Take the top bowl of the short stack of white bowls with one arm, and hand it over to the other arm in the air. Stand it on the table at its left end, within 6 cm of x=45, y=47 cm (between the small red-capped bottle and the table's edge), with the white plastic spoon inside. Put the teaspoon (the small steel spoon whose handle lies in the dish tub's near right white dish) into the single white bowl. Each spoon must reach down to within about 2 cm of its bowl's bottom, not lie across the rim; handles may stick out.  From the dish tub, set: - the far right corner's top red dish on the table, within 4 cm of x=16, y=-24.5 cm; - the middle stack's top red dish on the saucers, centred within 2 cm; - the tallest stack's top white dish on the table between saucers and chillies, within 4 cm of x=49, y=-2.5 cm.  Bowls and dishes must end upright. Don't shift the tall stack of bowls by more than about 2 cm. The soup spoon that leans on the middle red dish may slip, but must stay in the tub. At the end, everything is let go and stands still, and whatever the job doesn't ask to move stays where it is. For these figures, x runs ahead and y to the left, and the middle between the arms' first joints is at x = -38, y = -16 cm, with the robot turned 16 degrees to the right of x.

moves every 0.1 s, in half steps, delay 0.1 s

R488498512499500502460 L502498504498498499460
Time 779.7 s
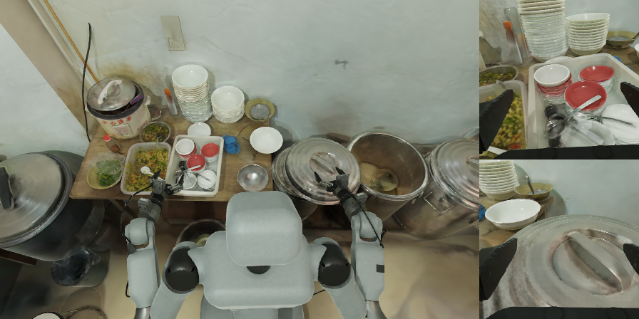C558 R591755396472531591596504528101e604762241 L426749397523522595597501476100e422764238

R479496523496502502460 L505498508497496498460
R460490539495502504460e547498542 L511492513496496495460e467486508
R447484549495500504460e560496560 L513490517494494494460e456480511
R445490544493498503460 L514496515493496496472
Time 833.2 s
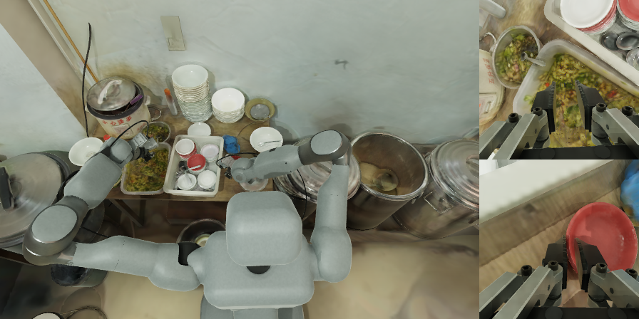C558 R484788415483586547558470576012e576674371 L400751420508584554558540429019e386652292

L566516507494538513490
L562520510494538513492e508500545
L557524511494536513500e507504546
L559522515495536511500
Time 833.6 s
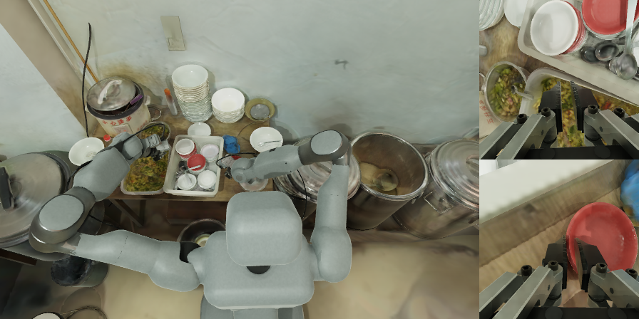C558 R484788415483586547558470576012e576674371 L414754421514587548533541415009e388651300

L557522514494536513500
L534514509497522510500
L524518510499514506500
L521522512500512504500
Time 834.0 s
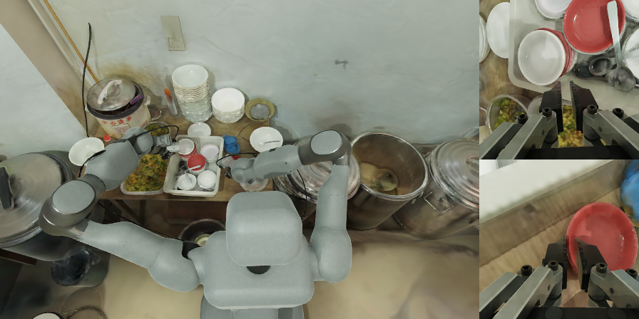C558 R484788415483586547558470575012e576674371 L423757422517589542512540409009e391649308

L520522510498512503500
L513520510499506502500
L505518510
L504518509
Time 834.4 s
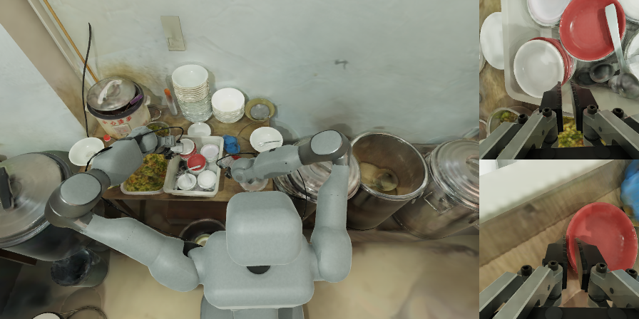C558 R484788415483586547558470576012e576674371 L426762424518590540506540408009e393649313

L502514508
L502512508e494512510
L504512509e494514510
L502514508
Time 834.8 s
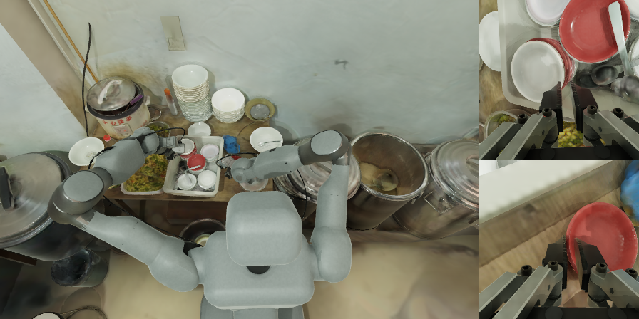C558 R484788415483586547558470575012e576674371 L427764426518590540506540408009e393651316

L501512505
L500506504
hold
hold
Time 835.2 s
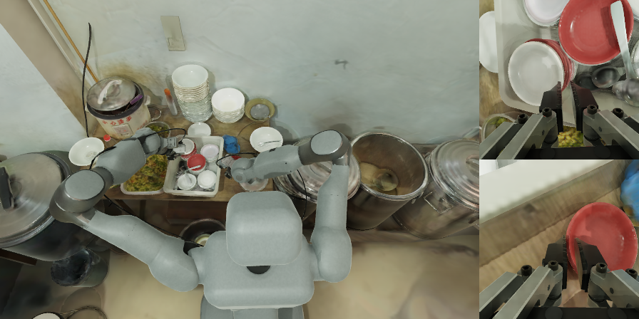C558 R484788415483586547558470576012e576674371 L427766426518590540506539408009e393652317

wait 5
R501492498 L501508505
R502484497 L503518511499500502500
R505460496 L507528516
R509440496 L507534519497502501500
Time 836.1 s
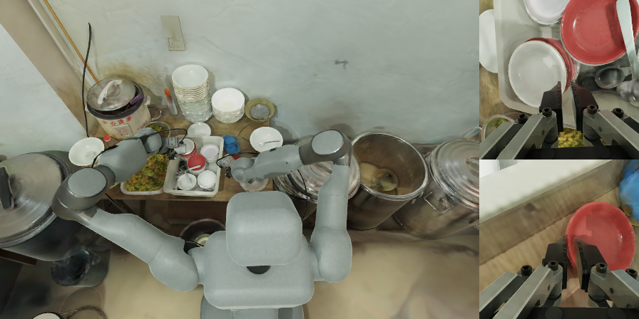C558 R485786414483587547558470576012e577673370 L428768428517590540506540408009e394653320

R518426501 L506530513
R524426503 L505522510
R523432505 L506514509
R526436504 L504508505498500499492
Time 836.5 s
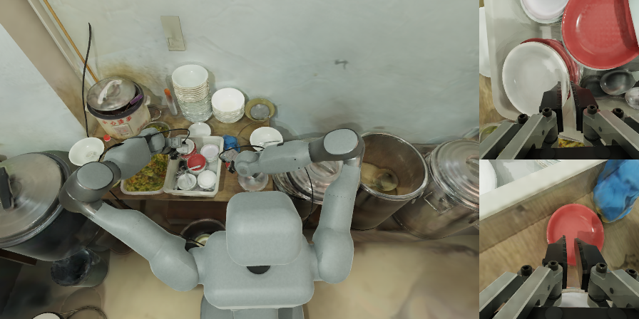C558 R489773414484587547558470575012e583665365 L428774431517590539505539408009e395654325

R532436505 L503502502498500499492
R536432506e525432452
R521454504e500434458
R531456507
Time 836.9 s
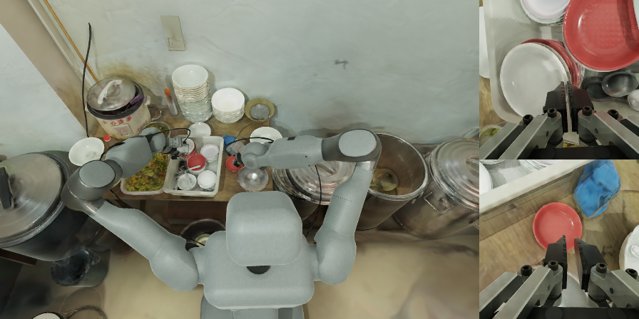C558 R495761415483587547558471576012e590656358 L429774431517591539505538408003e396655326

R541454502
R548440506e531450444
R528460503e505448454
R528466503
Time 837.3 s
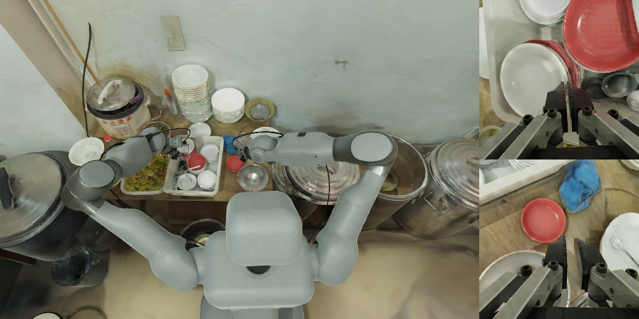C558 R502752416483586547558470576012e594648350 L429774431517591538505538408003e396655326

R532470498
R531466503e506460455
R525474501e492454455
R522476502
